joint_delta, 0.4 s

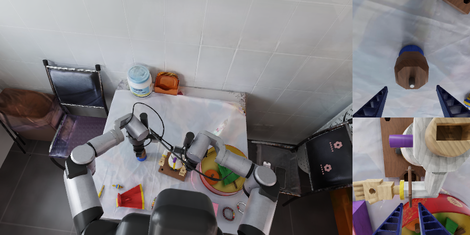R joints -77 -40 62 -93 -76 86 -98, 391 -61 151, 4 13 -99, 97 -24 0, 23. L joints -81 53 -79 -73 89 75 124, 449 224 114, 0 0 -100, -97 -26 0, 69. Camera 28 0 1264, 49 3 -87, 11 -99 2

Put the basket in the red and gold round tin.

R502500502496506497504485 L500500500500500500500501
